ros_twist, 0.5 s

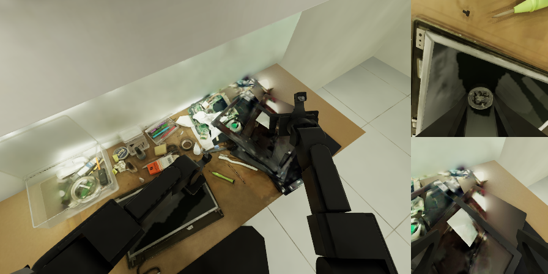R 603 -260 177, 84 -7 -53, 0 -99 12, 99. L 407 81 18, 1 0 -100, -67 -74 0, 30. Base. Camera 217 26 694, 50 0 -86, 0 -100 0

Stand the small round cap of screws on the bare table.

right_twist: {linear: {x: 0.000, y: 0.000, z: 0.000}, angular: {x: 0.00, y: 0.00, z: 0.00}}
right_gripper: {position: 0.099}
left_twist: {linear: {x: 0.005, y: 0.025, z: 0.027}, angular: {x: 0.00, y: -0.03, z: -0.02}}
left_gripper: {position: 0.024}
cmd_vel: {linear: {x: 0.000, y: 0.000}, angular: {z: 0.000}}
